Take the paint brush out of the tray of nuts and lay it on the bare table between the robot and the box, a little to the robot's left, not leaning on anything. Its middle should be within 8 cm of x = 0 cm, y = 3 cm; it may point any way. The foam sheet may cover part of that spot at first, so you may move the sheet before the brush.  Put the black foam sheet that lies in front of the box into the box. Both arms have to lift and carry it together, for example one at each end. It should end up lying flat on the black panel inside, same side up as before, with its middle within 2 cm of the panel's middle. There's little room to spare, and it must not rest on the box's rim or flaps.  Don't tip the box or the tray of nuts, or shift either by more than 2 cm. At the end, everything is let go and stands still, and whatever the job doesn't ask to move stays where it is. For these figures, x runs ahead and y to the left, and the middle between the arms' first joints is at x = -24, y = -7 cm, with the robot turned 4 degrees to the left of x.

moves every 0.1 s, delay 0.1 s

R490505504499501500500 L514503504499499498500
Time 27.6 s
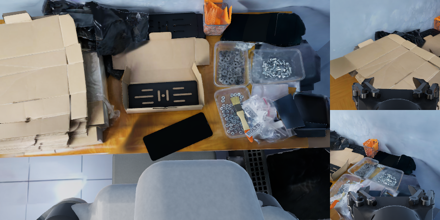C578 R641744305457559569586503551090e621718179 L359740301539559571586503450089e379712177

R481511507497502501500 L528507509498499496500
R481510506e499486492 L527506508498500497500
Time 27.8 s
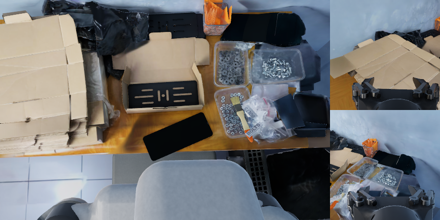C578 R638746306458560568587505549090e621718178 L364741302539559570587500451089e379713176

R481510506498501500491e500480490 L527506507498500497490e500488495
R479516505496502500491 L531507509498499496490e500486494
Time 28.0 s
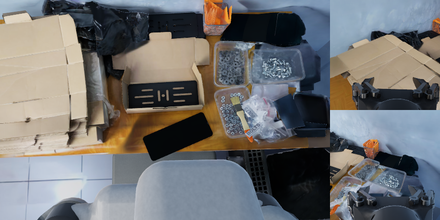C578 R635747308459560569588505548088e620716177 L369742304540559570587498452087e379711176

R473516506496502501493 L536511508496499496493
R481511504497501501500e500488496 L527507506498500497500
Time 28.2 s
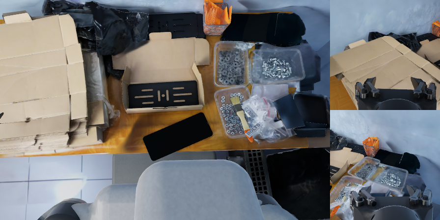C578 R630750310460562567588507546082e620714176 L375744306541559569588494453080e379710175

R480509505498501501493e502484496 L527506506498500497494
R479514506496502500494 L530507509498498496494e498488498
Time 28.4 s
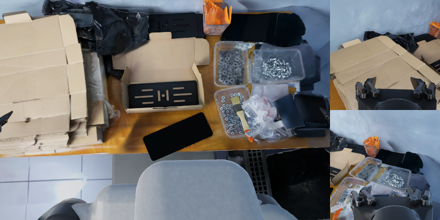C578 R627751311460562568589507545080e620712175 L380745307542560569588492453079e379709175

R472516507495501500500 L538508510498499495500e496483499
R479510506e504485500 L527509505497500497500
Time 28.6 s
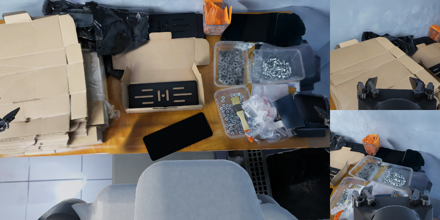C578 R622755312462565566590509543076e621710175 L387746310543558569589488455075e379707175

R479508506498501501494e505481500 L527508505497500497494
R479514505496502500494 L531507508497499496494e494487504
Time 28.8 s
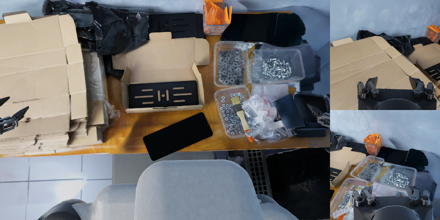C578 R619755314462564566590510542075e621708175 L391748310543559568589485456073e378705175

R472516506496502500495 L539507509497500496500e492483506
R479510505e506484504 L527507505497500498500
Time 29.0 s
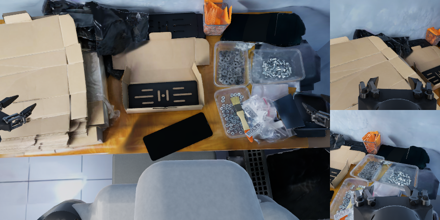C578 R615759315464567565591511540071e622706175 L398749313545559568589482457069e377704176

R478508506498500501494e508479505 L528507504497500497494
R478515504495502500494 L532508507497498496494e492486509
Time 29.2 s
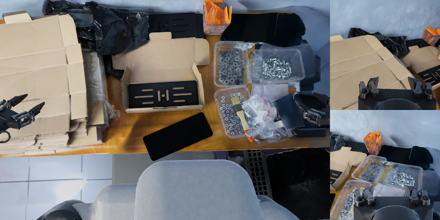C578 R611760317464566565592512538069e623704176 L403750314545559567589480459067e376702177

R471515506495501500500 L539507508497499496500e489482513
R478509505e508485509 L527507504497500498500
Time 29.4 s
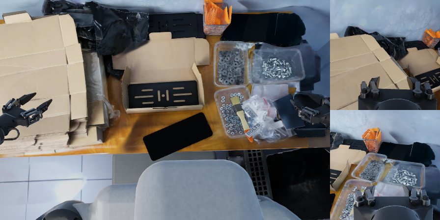C578 R606763318465569563592513536065e625702178 L410752316546559566589476461064e374699179

R479508506498501501494e510480511 L527506505497500497494
R478514504496502500494 L532507506496499496494e489487517
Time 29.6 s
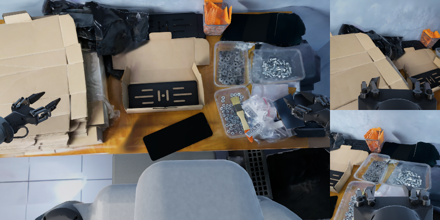C578 R603764320466569564593514535064e626699180 L414753317546560566589474462062e372697182

R470515505496501500495 L539507507496500496500e486483522
R477510504e510486515 L527506504497500498500
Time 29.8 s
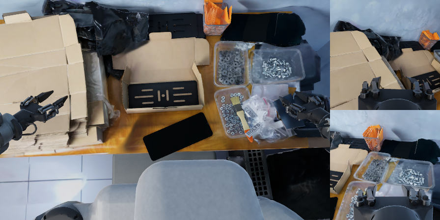C578 R599767320467571562593515532060e628697182 L422754318547560564588470463058e370695185

R477508505497501501494e511481518 L527505503496500498494
R477514504495502500494 L532506505495499497494
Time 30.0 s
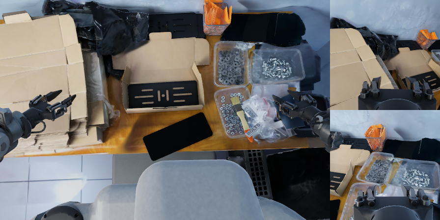C578 R595768322468571562594516530058e630695185 L426755319547561564588468465056e368694189

R470515505495501500500 L540506505494500496500e486492532
R477510503497500500500 L528505503496500498500e490491524
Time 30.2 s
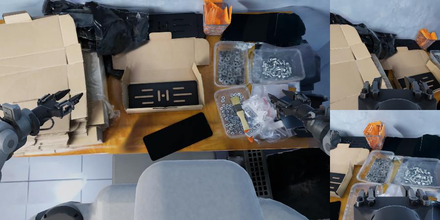C578 R590771323469574560595517528054e632694189 L434756321549562561587463467053e366693194

R477508504497500500494e511485524 L527506502495500499494
R475510505496502500494e513483532 L531507503492499498495
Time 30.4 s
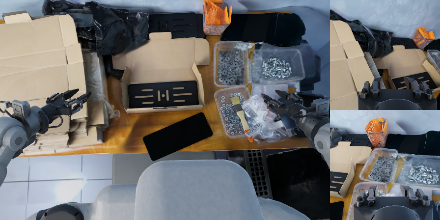C578 R587772325470574560595517526052e635692194 L438757321549564560587462470051e364692200

R469515502494500499500 L539506503491501498500
R476510501496499500500 L527504502494501499500
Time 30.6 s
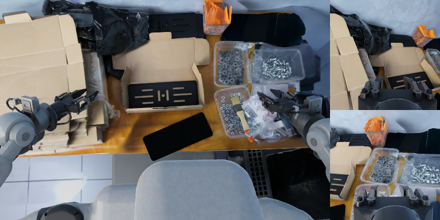C578 R582775325471577558595518524049e637690200 L446759322550567555587458473048e362692207

R474509502495499500494 L526507500493501501494
R471512503493501499494 L529512499489499502494
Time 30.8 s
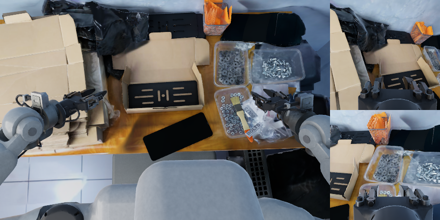C578 R579777326472578555596518523047e639691206 L450760322549570552587457475046e361692216

R465511504493500499500e509499549 L534512498489500502495
R463510501492499497493e507501553 L530515495489499504493
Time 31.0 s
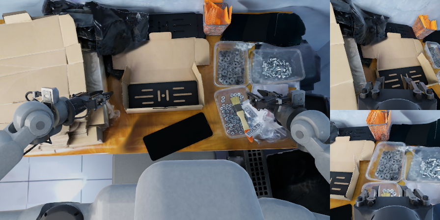C578 R573779327473581552596519520043e640691214 L457763321548575546588457480042e360693225

R463512496490498496494 L528520491487497506494
R465509496492497497495 L523516491490498505500
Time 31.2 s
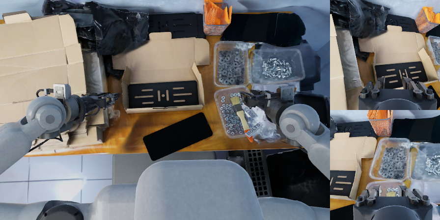C578 R567782325476586545597518518039e641691224 L462767320543581540590459486038e361693236

R471505496493496496493 L520518488491498505493
R473504492492495494494 L519524485489495506494
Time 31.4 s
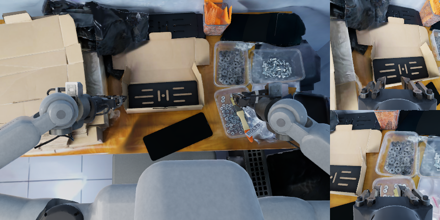C578 R562783324478589540597516518036e641692234 L466770318539585536592461491035e363693245

R475503493493495494500 L519523484489496506500
R478502492494495495493 L516524482491496507493
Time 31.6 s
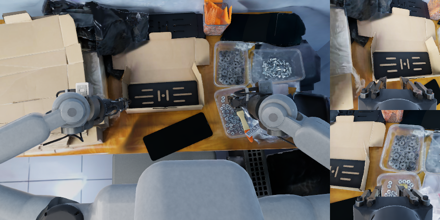C578 R557784322481592534597513520033e640693242 L470775314534589530594465497031e365693254

R481503490494494495493 L513526480492494507494e517499542
R482503490494494494495 L515528475491494507500e520500542
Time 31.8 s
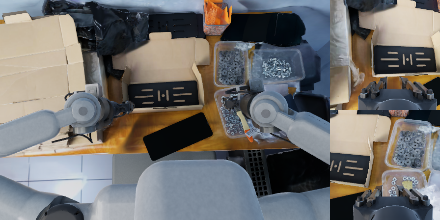C578 R554785319483594529597510523028e639694249 L473780311529592526595470503026e369694263

R488501495497496497500 L508516485494497505500
R488503495497496497500 L508515483495497504500
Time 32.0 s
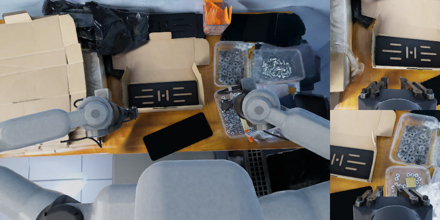C578 R551785318485596525596508526027e638694254 L475784307524594523596474507026e372694269

R490506490494496496500 L508521479495494506500
R486508488493494495500 L513525470493494507500
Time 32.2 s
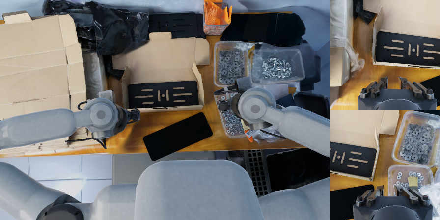C578 R550786315487597521596507527027e636694258 L476788304519596521597478513026e375695274

R491506493496496496500e489492525 L509517478495496505500
R490511492495495496500e487490528 L509516478494495505500e521503526
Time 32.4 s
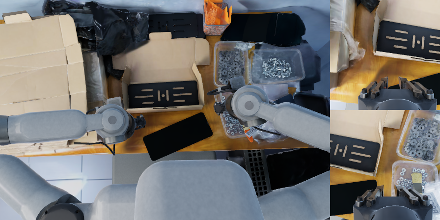C578 R548788313489598517595505530027e634693264 L479792299515597518597482517026e380697280

R490517489493495495500 L510518474492492506500e528504532
R490517489493495494500 L509517475493493506500
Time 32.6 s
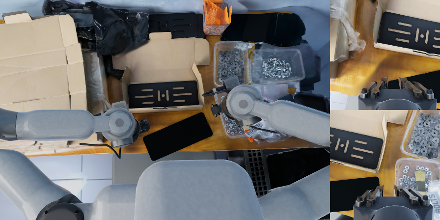C578 R546791311492599512594504533027e631692269 L481795294510599513596487524026e385698286

R490520488493495495500 L507514480493493505500
R491523489493495496500 L507512482492493504500
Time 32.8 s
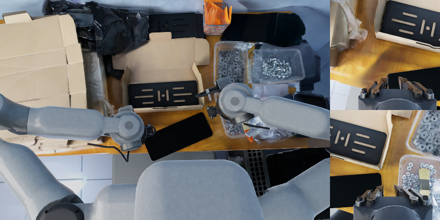C578 R544794309495600507593502535027e628692275 L482798289505599509595492529026e389700290

R493523489493496496500e480494528 L507509487494493503500
R495519490494497496500e480491526 L505507490495494503500
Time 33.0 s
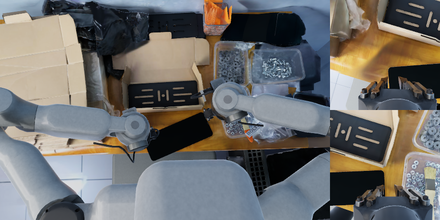C578 R543799307497600502593502538027e624692280 L483800287503600505594496535026e393703293

R497509497497498497500 L503504493497497502500e509502507
R498507499 L502506497
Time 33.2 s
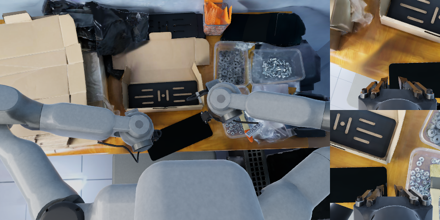C578 R542801306500600499592501539027e622691284 L484801285501600502593498537026e394704294

R499508499 L501508497499499500500
R500510496e495494505 L500509496
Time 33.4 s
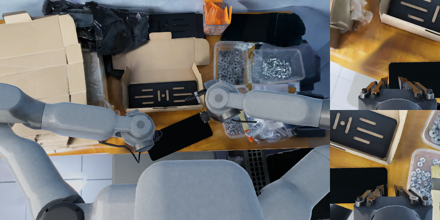C578 R542802306500600500592500539027e621691285 L484802285501600502593498538026e395704294

R500509496e494491506 L500508496
R501505499 L500507497499500501500
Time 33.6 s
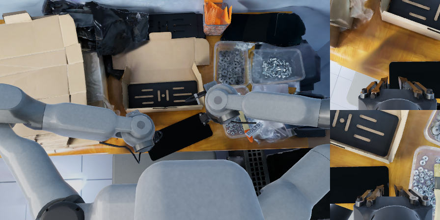C578 R542804304499600499592501539027e620690286 L484804284501600501592499538026e395705294

R500504500 L501506498
R499505500 L501506498
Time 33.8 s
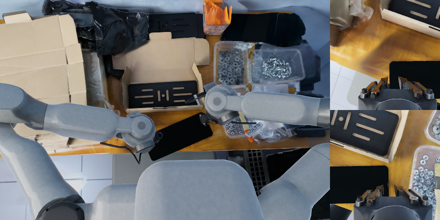C578 R542805305500600499592501539027e619689286 L484805284501600501593499538026e396706295

R500506499e494493506 L500506497499499500500
R500505498e494490506 L500505498
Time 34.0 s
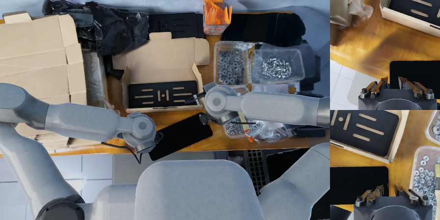C578 R541806304499600499592501539027e619688287 L485806283501600500592499538026e396706295

R501502501 L500503499
hold
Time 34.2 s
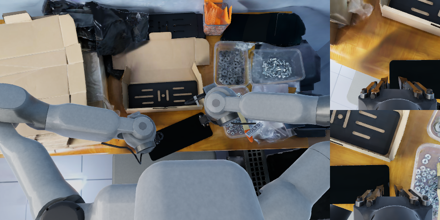C578 R542807304500600499592501539027e618687288 L485806283501600500592500539026e396707295

hold
hold
